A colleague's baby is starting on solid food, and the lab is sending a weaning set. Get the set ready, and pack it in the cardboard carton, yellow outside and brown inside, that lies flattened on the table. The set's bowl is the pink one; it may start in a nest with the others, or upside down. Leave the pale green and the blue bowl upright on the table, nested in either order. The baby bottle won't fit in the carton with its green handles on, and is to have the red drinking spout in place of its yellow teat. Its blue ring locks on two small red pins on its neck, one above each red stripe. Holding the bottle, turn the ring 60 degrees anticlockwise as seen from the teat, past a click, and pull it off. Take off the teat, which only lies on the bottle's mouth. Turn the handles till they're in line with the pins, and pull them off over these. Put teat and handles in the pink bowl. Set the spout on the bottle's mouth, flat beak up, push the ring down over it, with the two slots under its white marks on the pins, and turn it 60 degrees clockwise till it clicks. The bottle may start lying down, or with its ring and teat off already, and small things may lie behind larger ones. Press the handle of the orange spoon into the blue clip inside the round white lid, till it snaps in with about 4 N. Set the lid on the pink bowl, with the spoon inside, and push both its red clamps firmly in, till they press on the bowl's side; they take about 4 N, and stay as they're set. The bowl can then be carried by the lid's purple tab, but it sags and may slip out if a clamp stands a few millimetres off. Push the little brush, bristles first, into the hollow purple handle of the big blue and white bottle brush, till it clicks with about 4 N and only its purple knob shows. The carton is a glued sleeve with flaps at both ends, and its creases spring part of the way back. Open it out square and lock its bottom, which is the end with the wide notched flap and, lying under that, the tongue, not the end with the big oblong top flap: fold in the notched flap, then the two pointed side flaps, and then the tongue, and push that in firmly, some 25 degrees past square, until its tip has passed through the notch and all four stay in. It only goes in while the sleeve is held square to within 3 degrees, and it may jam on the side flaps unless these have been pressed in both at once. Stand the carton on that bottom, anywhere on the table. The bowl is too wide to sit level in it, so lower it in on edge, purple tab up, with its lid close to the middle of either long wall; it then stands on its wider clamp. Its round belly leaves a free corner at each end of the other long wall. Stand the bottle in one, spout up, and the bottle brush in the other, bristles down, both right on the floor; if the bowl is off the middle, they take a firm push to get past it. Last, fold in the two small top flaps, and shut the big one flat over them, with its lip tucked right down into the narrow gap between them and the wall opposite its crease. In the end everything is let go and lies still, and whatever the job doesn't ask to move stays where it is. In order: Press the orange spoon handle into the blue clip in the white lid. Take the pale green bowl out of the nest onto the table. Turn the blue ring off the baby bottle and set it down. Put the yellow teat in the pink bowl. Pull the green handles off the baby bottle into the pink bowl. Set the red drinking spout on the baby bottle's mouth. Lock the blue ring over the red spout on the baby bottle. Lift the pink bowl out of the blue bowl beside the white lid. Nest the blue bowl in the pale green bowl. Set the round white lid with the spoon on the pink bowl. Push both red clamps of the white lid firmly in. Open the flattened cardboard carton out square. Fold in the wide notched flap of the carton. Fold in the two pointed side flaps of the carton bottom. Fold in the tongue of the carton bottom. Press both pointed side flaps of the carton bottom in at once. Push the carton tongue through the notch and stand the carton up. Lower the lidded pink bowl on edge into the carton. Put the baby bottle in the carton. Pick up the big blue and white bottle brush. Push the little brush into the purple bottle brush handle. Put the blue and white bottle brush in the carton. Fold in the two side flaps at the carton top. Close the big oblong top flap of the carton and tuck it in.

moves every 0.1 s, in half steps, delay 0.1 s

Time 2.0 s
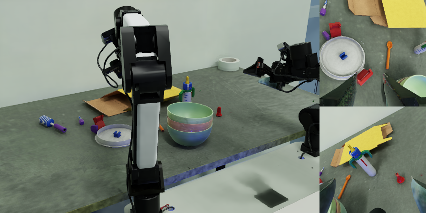C523 R575602558431530565570552550087 L478591524496579562585471543031

L535568593455516500500
L540582581455516502500
L543590573458514503500
L544600560458514505500
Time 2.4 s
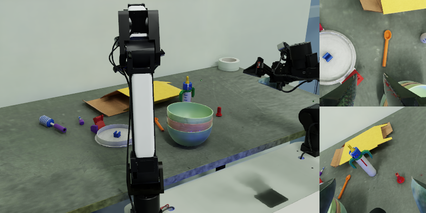C523 R575602558431530565570552550087 L485603543501593538589482541031

L544606550460516505500
L545614537462516504500
L547618527462514506500
L543606519466512505500
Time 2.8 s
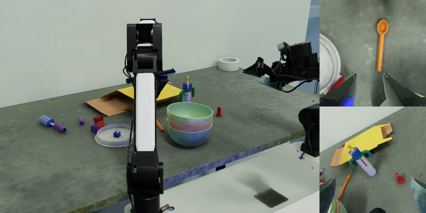C523 R575602558431530565570552550087 L493623554502599515593493536031

L536594513470512504500
L517554502480506504500
L505526493488504503500
L500506492
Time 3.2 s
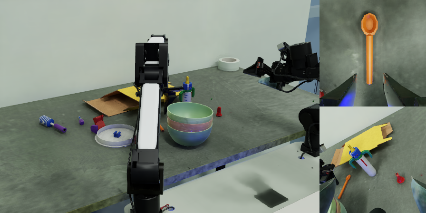C523 R575602558431530565570552550087 L499636557500600501595499531031

L499508494
L499510494
L499508494
L499508496
L499506496
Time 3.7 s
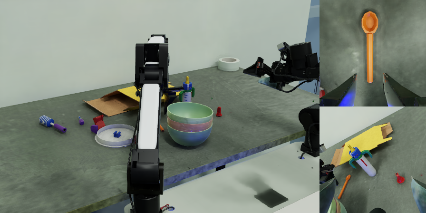C523 R575602558431530565570552550087 L499636557500600500595500531031

L500504498
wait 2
L500526500
L500548500
L501556506
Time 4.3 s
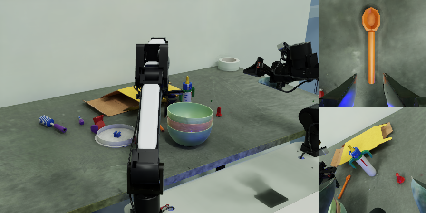C523 R575602558431530565570552550087 L499640555500600498595501530031

L500550510
L498526511506500501469
L498504511506500501469
L498496509504502501484
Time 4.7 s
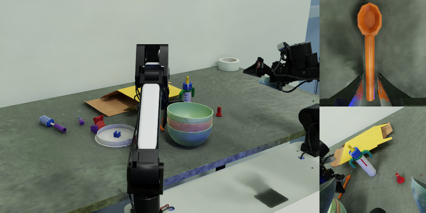C523 R575602558431530565570552550087 L500648555500600498595500530013

L495496507502500502492
L495498505502500502492
L498498502502500502492
hold
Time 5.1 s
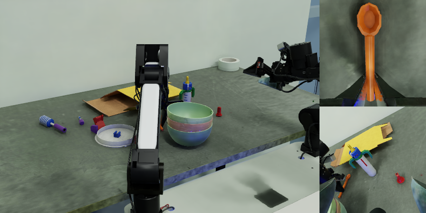C523 R575602558431530565570552550087 L499648556500600499595501530009

hold
hold
hold
hold
R475498497501486487460 L496466501
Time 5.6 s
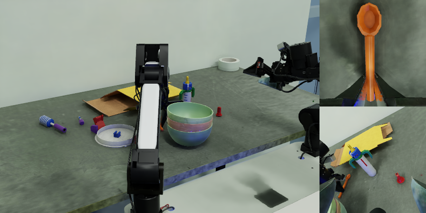C523 R575602558431530565570552550087 L499648556499600499596501530009

R451498492505472474460 L493434497500502500492
R424496488510456463460 L448430479500522500492
R407498486513446458475 L405446459496540501492
R393510480515440458487 L378464449496552501492
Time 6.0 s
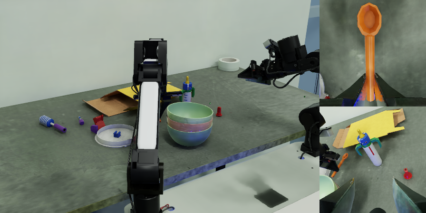C523 R565603556426543551567538564038 L494638555499600501598501521009

R389520477516438460500 L380476440498558500492
R387532472517436464500 L393480431500562500492
R388540467515436468500 L400480428502564500492
R405540468515446476500 L421498439502554498492
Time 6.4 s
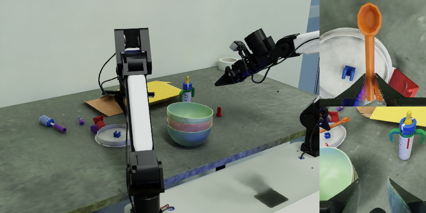C523 R544609552425562525543517588030 L470633542497600498599502489009

R420538472512454481500 L443518453502544498492
R454518486508474490500 L477518478502526498492
R482504494503488497500 L497504497502512498492
R496496499 L507494505503504497492
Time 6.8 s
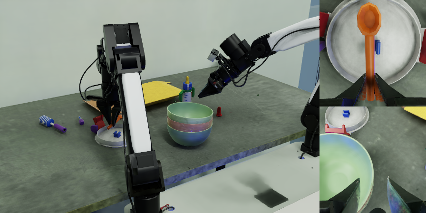C523 R532615547429569511522508597030 L460636533497600498594502467009

L507496503
L504496501
L504498501
L506498501
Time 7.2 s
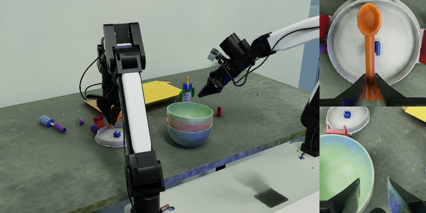C523 R532614547428569510521507597030 L460635534497600499594503466009

L504498501
hold
hold
hold
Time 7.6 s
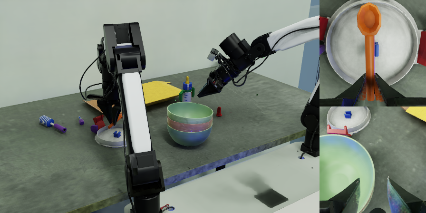C523 R532615547428569510521507598030 L460635534498600500594502466009

hold
R488522501497500505500 L502522498502502500492
R474542502493500508500 L503546495
R466546503495500505500 L502552500
R462534504499502506500 L499544506
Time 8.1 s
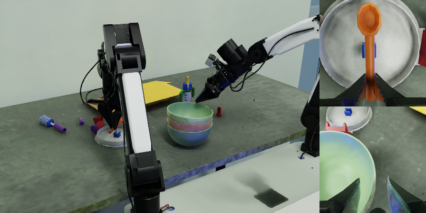C523 R529620547428569508520510597030 L461640533499600500594501465009

R474516502499502504470 L499540506
R488504503501502504470 L500538502
R497498503500502502484 L500536500
L500538500
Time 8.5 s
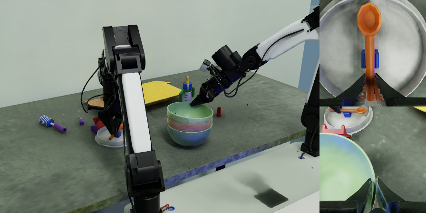C523 R525624548426567508520511597003 L461645534498600501594502465009

L500530498
L500520500
L500520500
L500520500
L500520500
L500520500
L500520500
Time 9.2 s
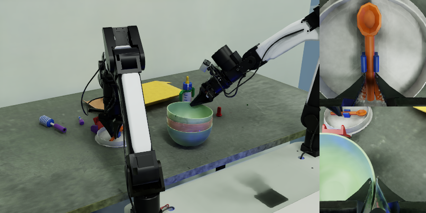C523 R525624548426567508520511597003 L461647534499600501594502465009

L500520500
R500480500 L500510500
R500462500 L500500498
R500466500 L500502498
R502488500
R505502497 L500502500500500500520
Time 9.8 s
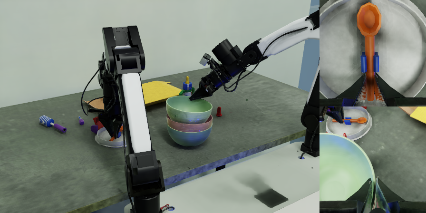C523 R525619548426566509521511597003 L461647534499600501594502465009

L498502500500500500520
L498504500500500500515
hold
hold
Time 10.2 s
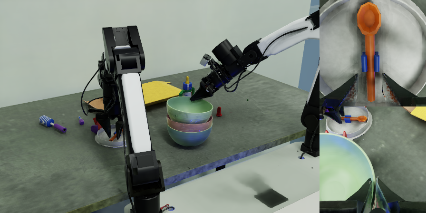C523 R525619548426567508521511597003 L461647533499600501594502465028

hold
hold
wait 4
R500464500
R500430500
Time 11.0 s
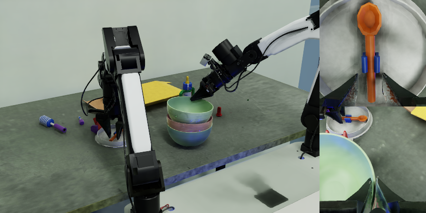C523 R526618548426567508521511597003 L461647534499600501594502465028

R530420524495522497496
R563440545488544490497
R594474572484568483497
R606496581482580483497
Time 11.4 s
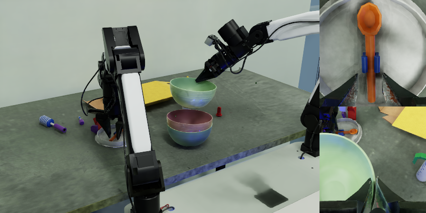C523 R532603554429568518537514592003 L461647534499600501594502465028

R613510584480584484497
R614510581483586487497
R613512578485586489497 L502464500
R613516576487586488497 L502428500
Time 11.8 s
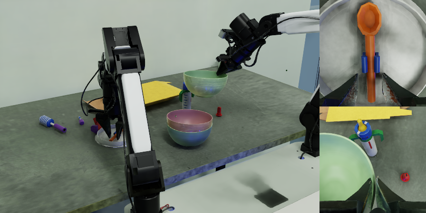C523 R552604569452577542579518559003 L461647534499600501594501465028

R612520574490586490497 L526420523511518483532
R612522572492588490497 L551434546521534467532
R612524572494588489497 L573468562531550456519
R610526572495588489497 L581490568539556453500
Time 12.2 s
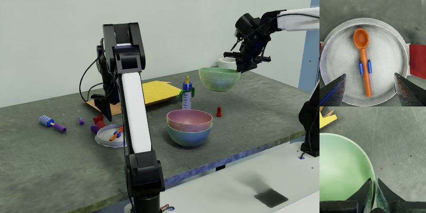C523 R572607583483583554599515508003 L466635540512599510588494453058

R610530570495588487497 L579492573545558453500
R609530568497588486497 L576480575551556454500
R611532568501588485497 L570468569558554457500
R611534568503586485497 L565462562561552460500
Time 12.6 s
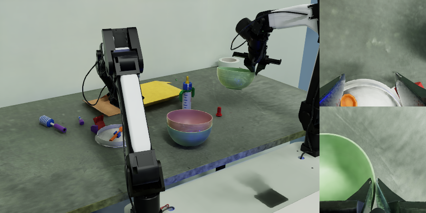C523 R591613597518585550589508455003 L480634553547585525563488424060

R615538567504586483497 L560454557565548461500
R616538563504586481497 L556450551568546463500
R619542556507586478497 L545450539563540468500
R622544551509586476497 L537454531557534471500
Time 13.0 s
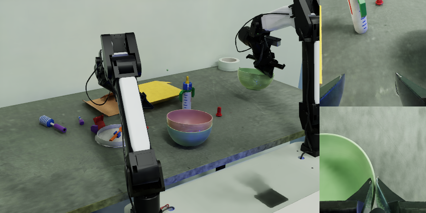C523 R610620611547582533553504415003 L491628564574557536537509408060

R602550535509568476497 L522468518535520482500
R578556522505550478497 L510484506515508493500
R541544507503526485497 L504492501
R522530497500510490497 L502494502
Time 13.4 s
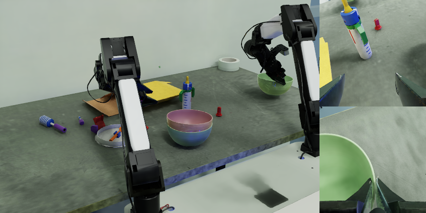C523 R626631620564576514516505401003 L494624567582543537529524407060

R511512495500502490497 L502494502
R509506496498500490497 L504494501
R508504492496500491516 L504496499
R510504492494500491516
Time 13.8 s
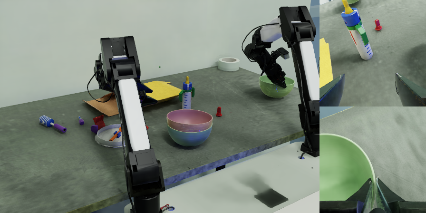C523 R626633620565575514513507401005 L494623567583543537529525407060

R510504492494500491512
R508504492494500493500
R506502490495500495500
R505502493
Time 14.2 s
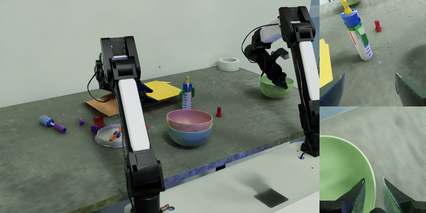C523 R627634620566574513513506401018 L495623567583542537529525407060

R503500495
hold
hold
hold
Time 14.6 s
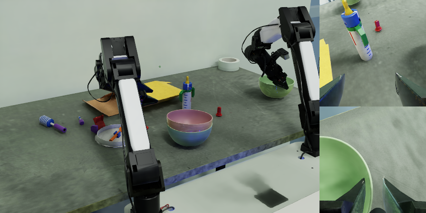C523 R628634619567573512513504401018 L495623567583542537529525407060

hold
R474476495
R449450491500498500500
R415440486488474501533
R397442480478452501533
R387448480469434501520
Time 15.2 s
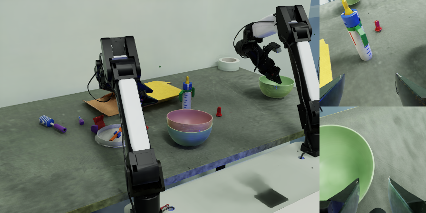C523 R616626618566573516524500403039 L495623567583542537529525407060

R383456479464426502500
R384462476462422502500
R385464470462420504500
R388466465464420504500
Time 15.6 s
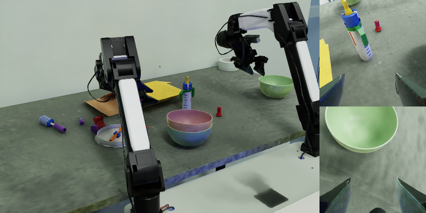C523 R594617613555578529565482426051 L495623567583542537529525407060

R389468461466420505500
R392472456468418505500
R392472456469418507500
R394474454469418507500
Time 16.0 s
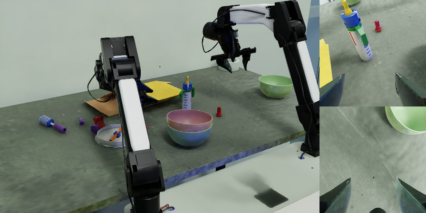C523 R573612606537586535592472472051 L495623567583542537529525407060

R395476451471418508500
R397480449472416510500
R395482449474414510500
R395486451474414512500
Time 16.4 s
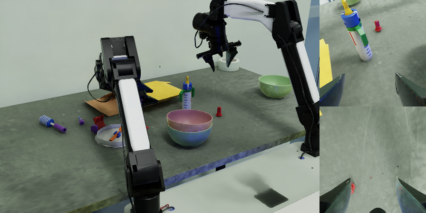C523 R554607596515593533594476526051 L495623567583542537529525407060

R396488453476414511500
R398494457476414513500
R399498459476414513500
R410504464480422513500
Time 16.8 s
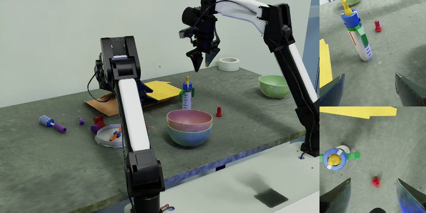C523 R536605589494598520568489573051 L495623567583542537529525407060

R421506468482430512500
R453502480488456509500
R479500488493480506500
R492496493497494505500
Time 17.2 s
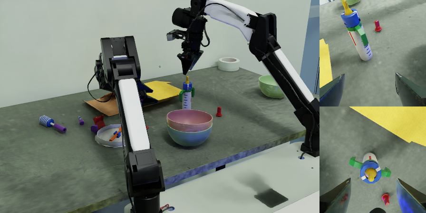C523 R525607585486599508539498592051 L495623567583542537529525407060

R491496496497496507500
R489496498497498507500
R487492499500498508500
R492494500
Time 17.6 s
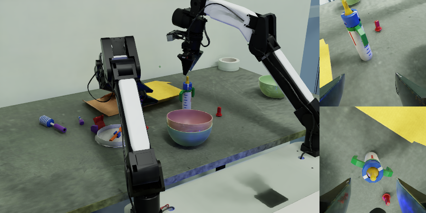C523 R525607584485599507538499593051 L495623567583542537529525407060

R496498499
hold
hold
hold
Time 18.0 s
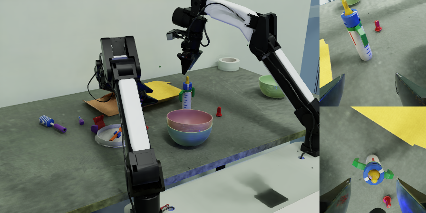C523 R524606584483598507537500593051 L495623567583542537529525407060

hold
R502520500
R502542498
R498552500
R495550503
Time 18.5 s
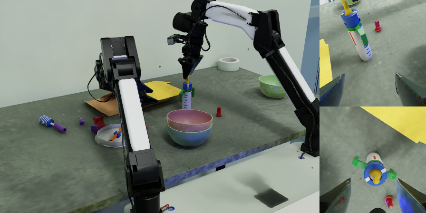C523 R525612583484599506537500593051 L495623567583542537529525407060

R493544506
R493542506
R495524503502500502460
R497506503500500502460
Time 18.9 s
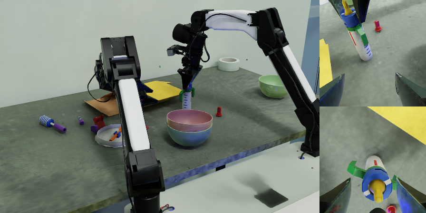C523 R525621583484599506537500593044 L495623567583542537529525407060

R498498502500500502462
R498498502500500500468
R498498500500500500468
R500500500500500500468
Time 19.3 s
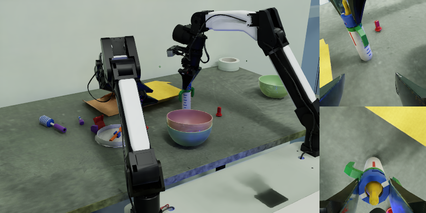C523 R524621584483598507537500593032 L495623567583542537529525407060

hold
hold
hold
hold
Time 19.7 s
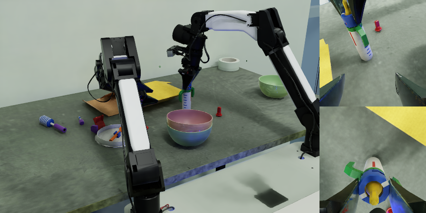C523 R524621584483598506537500593032 L495623567583542537529525407060

R493472495503496503490
R485446489506494507490
R457448454517478521490
R434462424528464533490
R428468422529462539490
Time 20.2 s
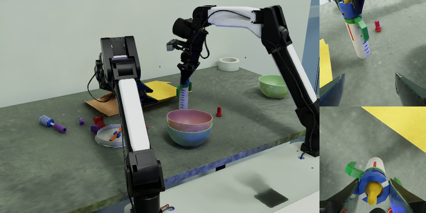C523 R520614578475596510529497596032 L495623567583542537529525407060

R434470435527468539490
R465478473518484525490
R481484498511494512490
R494490510505500505490
